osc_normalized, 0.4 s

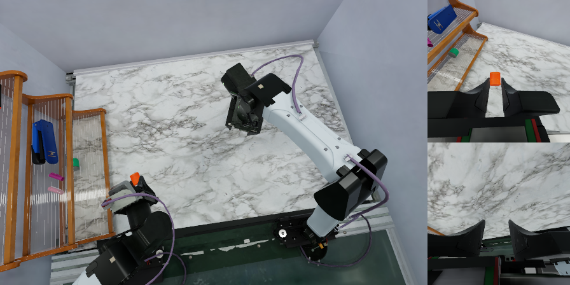R 354 -119 141, 18 -2 -98, -40 -92 -6, 59. L 234 219 177, 93 29 -22, 31 -95 7, 26. Camera 149 -1 766, 27 -4 -96, -16 -99 0

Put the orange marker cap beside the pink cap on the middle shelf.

[0.002, -0.002, 0.000, 0.000, 0.000, 0.000, -0.41, -0.006, 0.361, 0.091, -0.048, -0.026, 0.281, 1.00]
